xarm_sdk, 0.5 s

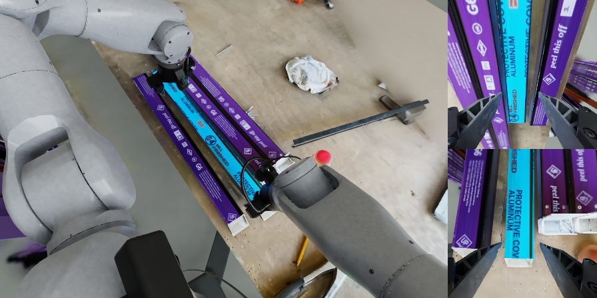R 303 146 30, -3 31 -95, 99 11 0, 65. L 246 566 64, -2 21 -98, -99 -12 -1, 63. Camera 103 -13 735, 23 42 -88, 87 -49 0
right.set_servo_cartesian([302.7, 145.6, 30.1, 179.7, -18.3, 96.6])
right.set_gripper_position(671)
left.set_servo_cartesian([245.9, 566.4, 64.2, -179.5, 12.1, -83.2])
left.set_gripper_position(647)

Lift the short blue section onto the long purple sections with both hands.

right.set_servo_cartesian([302.3, 146.3, 22.0, 180.2, -18.2, 96.5])
right.set_gripper_position(313)
left.set_servo_cartesian([245.9, 566.6, 62.6, -179.5, 12.1, -83.3])
left.set_gripper_position(641)
